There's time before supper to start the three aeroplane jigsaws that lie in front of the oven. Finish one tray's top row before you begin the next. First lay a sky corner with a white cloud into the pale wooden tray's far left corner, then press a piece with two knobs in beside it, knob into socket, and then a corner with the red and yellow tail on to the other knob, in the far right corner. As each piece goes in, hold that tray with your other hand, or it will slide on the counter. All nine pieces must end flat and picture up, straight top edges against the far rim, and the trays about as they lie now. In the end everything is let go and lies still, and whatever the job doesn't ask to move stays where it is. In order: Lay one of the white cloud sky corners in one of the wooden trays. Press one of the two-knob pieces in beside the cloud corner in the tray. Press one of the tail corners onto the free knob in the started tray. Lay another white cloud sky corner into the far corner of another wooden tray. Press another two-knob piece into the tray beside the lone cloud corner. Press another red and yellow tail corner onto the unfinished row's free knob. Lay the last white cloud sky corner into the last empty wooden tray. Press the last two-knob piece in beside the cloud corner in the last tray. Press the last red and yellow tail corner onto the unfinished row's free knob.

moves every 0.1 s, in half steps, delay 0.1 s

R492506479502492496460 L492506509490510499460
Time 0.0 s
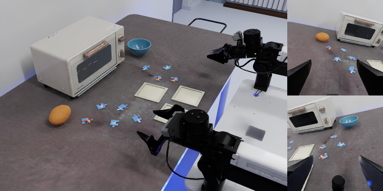C538 R577664536407524528535527590089 L507659421422517560556477580088

R484510461506484494460 L483512519481518495460
R472520428510474490460 L470514540466538497473
R464526405515464487460 L459516554457552497491
R459526397518462487460 L454518561451560499500
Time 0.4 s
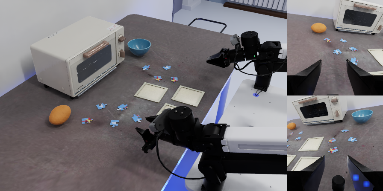C538 R572668522406532510518520596027 L501665426436538567568486572047

R457522398518462492474 L454522561448562498500
R454514397516462495493 L458534559446562494500
R452510394515460494500 L463544556446562490500
R447504389513458495500 L467546554445560488500
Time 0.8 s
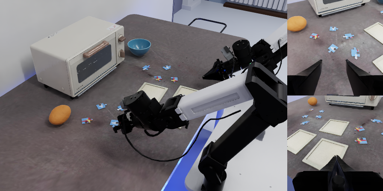C538 R565676501411544489492509599000 L490669438464564568590503544046

R448508387512458493500 L469548550445560488500
R454512388511458491500 L471548545445558488500
R457510391513458490500 L473548541445554485500
R467512411511464491500 L483540531455544487500
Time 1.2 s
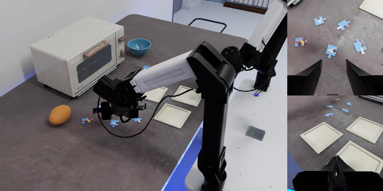C538 R555679480420552470466502594000 L481676449491586550599506508046

R478516430508470491500 L493534520463536489500
R488518456507482492500 L501526509476524491500
R495516471504488495500 L504520507486516492500
R499510487503494498500 L507514500492508493500
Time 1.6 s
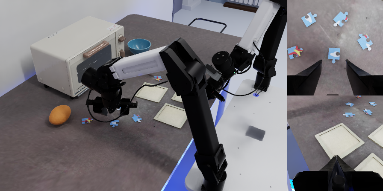C538 R552681471427557462455500589000 L478680452501594535600502492046

R499502491 L507510500495504496500
R499498494 L509508499497504495500
R500500496 L507508500499502494500
L507510500
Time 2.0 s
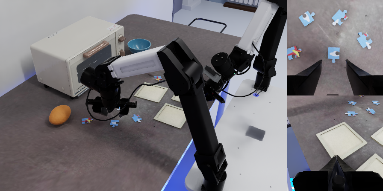C538 R552682470427557462454500589000 L478680452502594534600502490046

L507510500
L507506500
L505502501
L504502502
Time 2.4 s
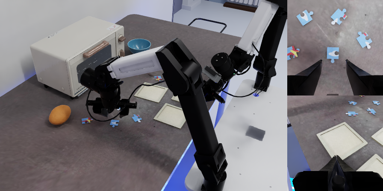C538 R552682470428557462453500588000 L479681452503594533600500490046

hold
hold
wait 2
R495512499 L497516502
R490524499 L492532507500502500500
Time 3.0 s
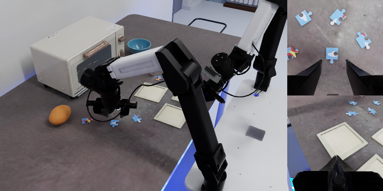C538 R552683470428558462453500588000 L479682452504594533599499490046

R488526500 L491540505
R491522501 L493540504
R496518500 L493532504
R499514503 L495528503
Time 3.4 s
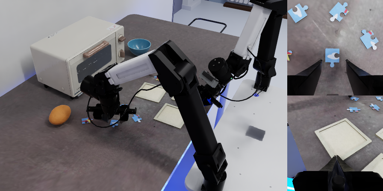C538 R550688469428558462453500588000 L479690452505594533599498489046

R502512503 L495516503
R503512505 L497510502
R503512505501500497500 L498508501501502502495
R506510506 L500508500499502503495
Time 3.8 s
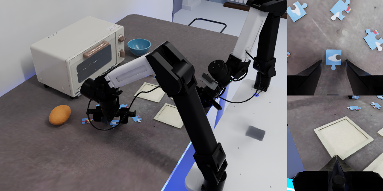C538 R550689469428557461453500588000 L478691453504594534599500489044

R506508506 L502506499498500501477
R506510506 L502506496497500499479
R505508504 L502502496497500499488
R505506504 L502500496497500499493
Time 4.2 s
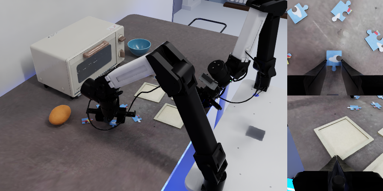C538 R550689469428557461453500588000 L478691453504594535599501488028

R506506506 L502486496497498499493
R506506506 L501472495497498499493
R506508506 L516464500497486499490
R505506504 L531466505497474499490
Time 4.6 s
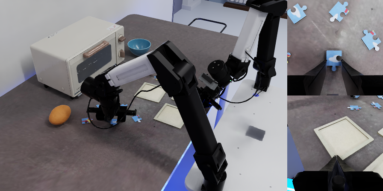C538 R550689469428557461453500588000 L479688453504594534600499490028

R505506504 L564478514495452499490
R505506504 L582484517495434499490
R505506504 L587488523495424499490
R505506504 L580490523496420500490
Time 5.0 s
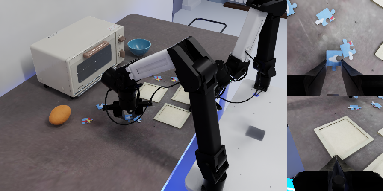C538 R550689469428557461453500588000 L497685456497596529597496523028

R503506505 L581494520496418500490
R502506503 L581494520497418499490
R502506503 L578496519497420499490
R504504502 L575498517497422499490
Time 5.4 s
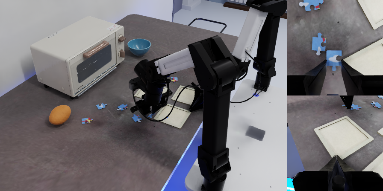C538 R550689469428557461452501588000 L515685460488597521577496563028

R503504501 L559498510497434502490
R503504501 L545498506497444502490
R503504501 L523498503498462504490
L508498502500476504490
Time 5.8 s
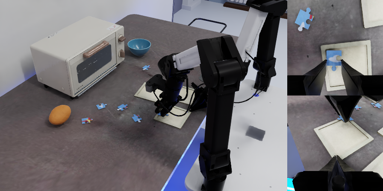C538 R550689470428557461452501588000 L527686462485598513553497585028

L496496500496486500490
L491498501490492494490
L491498501493496495490
L494496497
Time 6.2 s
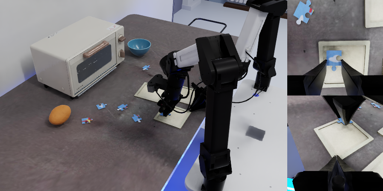C538 R550689470428557461452500588000 L527687462488599509549498587028

L495494499
L493494500
L491494501
L491494501
L492496502
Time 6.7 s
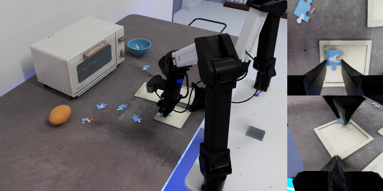C538 R550689470428557461452500588000 L527686462488599508548498588028

L494496501
L496498500
hold
hold
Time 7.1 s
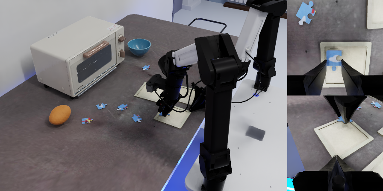C538 R550689470428557461452500588000 L527686462487599508548499588028

hold
R504506502501500497500 L499506498499500498490
R506512503503500494500 L497514499496500498490
R507516505505500493500 L497518499
R510520506504500491500 L500516500
R510518506504500491500 L501514502500500496490
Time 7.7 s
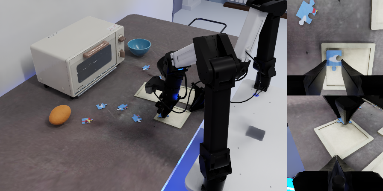C538 R550689470428557461452500588000 L526688462487599506548500588028

R510518506505500493500 L501514502497500495490
R510518506505500493500 L496508500497502495490
R510518506505500493500 L493504500499502494490
R510518506504500491500 L495502499
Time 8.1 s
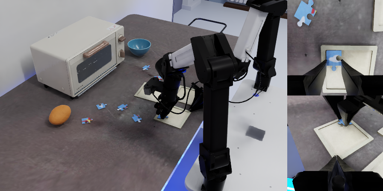C538 R550689470428557461453500588000 L525689462490599505548500588028

R510518506504500491500 L494504497499502498490
R510518506504500491500 L495504499500502504490
R510518506505500493500 L496504498502500508490
R510518506505500493500 L495504499503500510490
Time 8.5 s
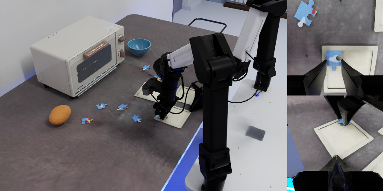C538 R550689470428558461453500588000 L525689461490599506548499588028

R510518506504500491500 L496504500503500510490
R507514505503500494500 L496502500501498506514
R504508502502500496500 L496500500500498504510
R501504502501500497500 L498490501500500504508
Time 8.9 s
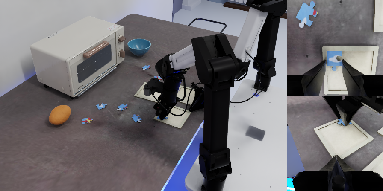C538 R550689470428558461453500588000 L524690461486599507548500588038

R500500500500500500500 L503480501
L494478501500488504508
L481484499500474504507
L462488499501450509500
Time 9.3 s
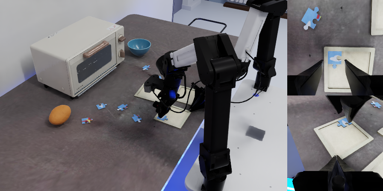C538 R550689470428557461453500588000 L523686462483598507542501591045

L449492500500434512500
L442496499498424513500
L441502497498422513500
L445506497498424513500
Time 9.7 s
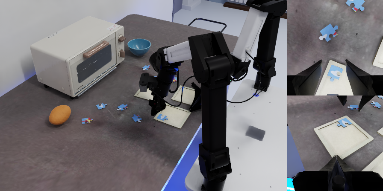C538 R550689470428557461453500588000 L512684463474596498499502600045

L449508495498428513500
L460508495499440510500
L468508493498452508500
L480508493498468504500
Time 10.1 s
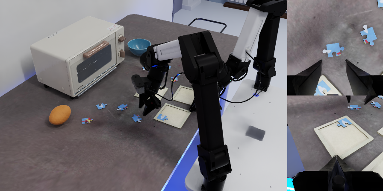C538 R550689470428557461453500588000 L503685464470595488461500592045

L489508493497480502500
L498506492497492502500
L501504495
L501504495
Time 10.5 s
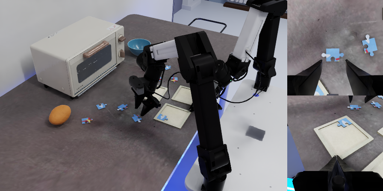C538 R550689470428557461453500588000 L502686463470594485454499589045

L501502497
L501502497
L502502496
L501502497
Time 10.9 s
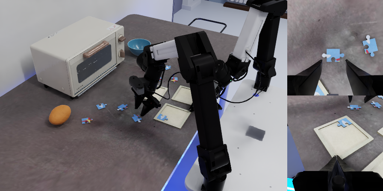C538 R550689470428557461453500588000 L502686463470594484454500589045

L501502497
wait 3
L499516498500498500500
L499530498500496500500
L498532501
L498526504
L497516506
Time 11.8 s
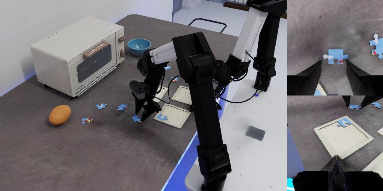C538 R550689470428557461453500588000 L502691462470594483452501588045

L497512506
L498508504502498499496
L499508503
L501508502502500499477
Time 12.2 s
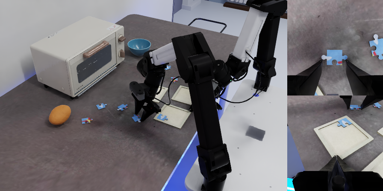C538 R550689470428557461453500588000 L502691463469594483452501588043

L502506503503500498478
L502504503502500496488
L503500505502498496493
L505488504502500496493
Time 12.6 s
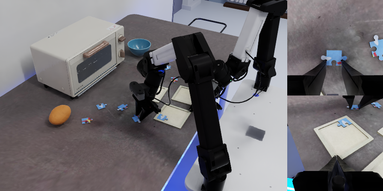C538 R550689470428557461453500588000 L501691462469593482452501588029

L504474502502500496493
L514470504502512496490
L525470507502526496490
L551480512502550492490
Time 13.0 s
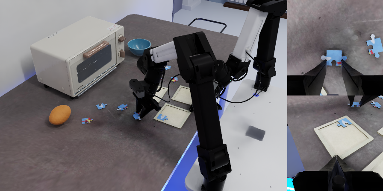C538 R550689470428557461453500588000 L504687463470594485457501590028

L567484519505568488490
L572490525506578487490
L572494525506578487490
L570498524506576490490
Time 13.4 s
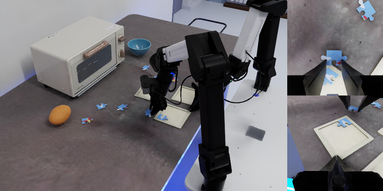C538 R550689470428557461453500588000 L517686465474597499500502600028

L567498524506574490490
L554498522507562492490
L543498519507550492490
L528496516506532494490
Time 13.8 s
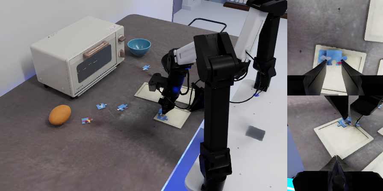C538 R550689470428557461453500588000 L528687467482598508538499592028

L518494515505520497490
L509494511500510493490
L505496509495506487490
L503498505495504491490
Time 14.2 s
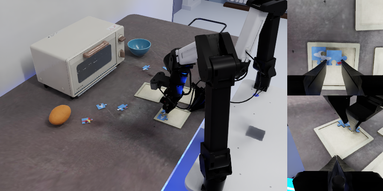C538 R550689470428557461453500588000 L530687469487599509546498589028

hold
L502496503
L501494506
L501494506
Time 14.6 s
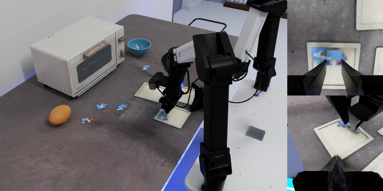C538 R550689470428557461453500588000 L530687468489599507546499589028

L502496503
hold
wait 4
R504506502501500497500 L500508500496500498490
R506510503502500496500 L499516498493500495490
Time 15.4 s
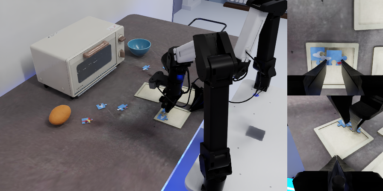C538 R550689470428557461453500588000 L530687469489599507547498588028

R507514505503500494500 L498518497493500495490
R510518506504500491500 L497514495493498495490
R510518506505500493500 L494506497
R508518507503500494500 L488504495
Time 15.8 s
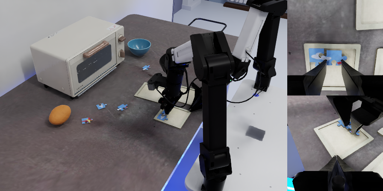C538 R550689470428558461453500588000 L530689469492600504547500589028

R510516506503500494500 L488504495
R510516506503500494500 L488504495498500501490
R508516507505500493500 L493504495501500506490
R510516506503500494500 L494506497504500511490
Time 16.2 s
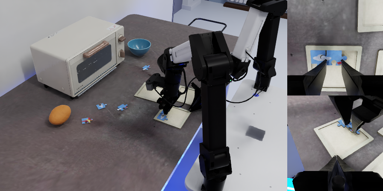C538 R550689469428558461453500588000 L529689469492600504547500588028

R511518507503500494500 L494506497504498514490
R508516507503500494500 L494504497503498512490
R506512506502500496500 L494502497502498508514
R505508504501500497500 L495502499500498504509
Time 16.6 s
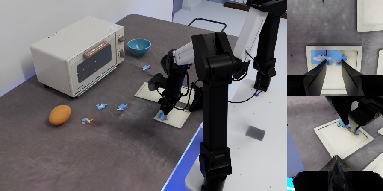C538 R550689469428558461453500588000 L529690468486599507548500588032

R502502503500502500500 L496490500501496506508
R499498503498502501500 L498480501502496508500
L476474498501492506508
L452474493500486504507
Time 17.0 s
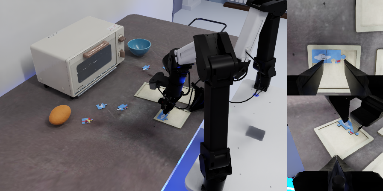C538 R550689469428558461453500588000 L528687469484598508547500588042

L410482485500472507500
L383490482499466510500
L371498480499462510500
L372500479499462510500
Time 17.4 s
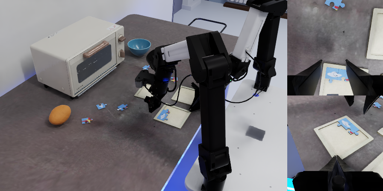C538 R550689470428557461453500588000 L508684466478597506528501596046

L373502481499460510500
L373502481499460510500
L374504478499460510500
L374504478498460508500
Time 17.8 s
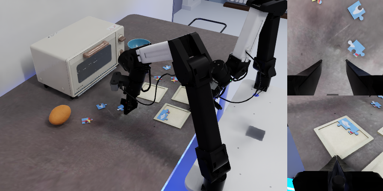C538 R550689470428557461453501588000 L483684464472596500503501600046

L379506478498462508500
L386508478498464508500
L410512480497470506500
L429514481498474504500
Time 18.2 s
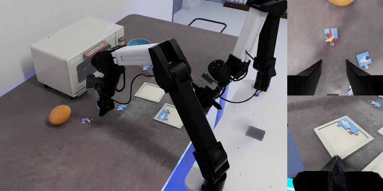C538 R550689470428557461453501588000 L461684461468594494481499598046

L457514486497482502500
L472512488497488502500
L489508493496494500500
L494506494
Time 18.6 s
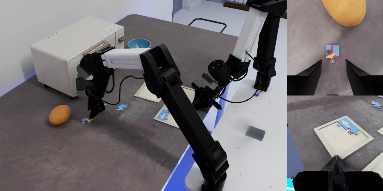C538 R550689470428557461453501588000 L455685460468594492474499597046

L496506493
L496508493
L496508493
L496506493
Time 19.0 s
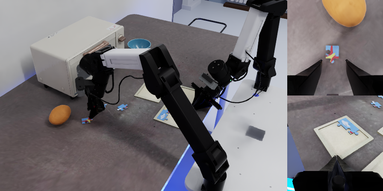C538 R550689470428557461453501588000 L455686460468594491474500596046

L497504495
L498502497
hold
hold
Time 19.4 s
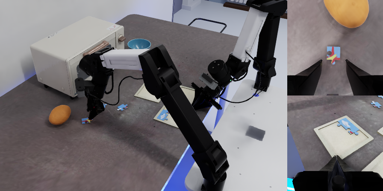C538 R550689470428557461453501588000 L455686459468594490473501596046

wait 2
L496514498
L493526495500502500500
L494530497
L496524500
L496516505
